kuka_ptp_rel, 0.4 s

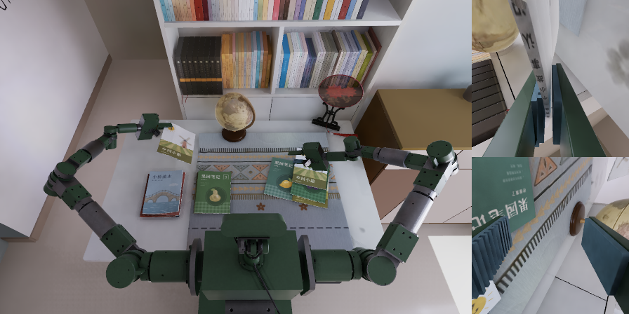R joints 25 55 -50 -93 22 -21 -13, 547 -238 97, 35 77 -53, 22 49 85, 56. L joints -27 45 65 -69 -29 -50 31, 715 383 147, 45 -77 -45, -5 48 -88, 5. Camera -191 36 1191, 56 1 -83, 0 -100 -1

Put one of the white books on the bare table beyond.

R: GRIP(54.4)
L: PTP_REL {A1 19.63, A2 6.80, A3 -3.02, A4 32.20, A5 -9.94, A6 -18.97, A7 1.26}
L: GRIP(0.0)
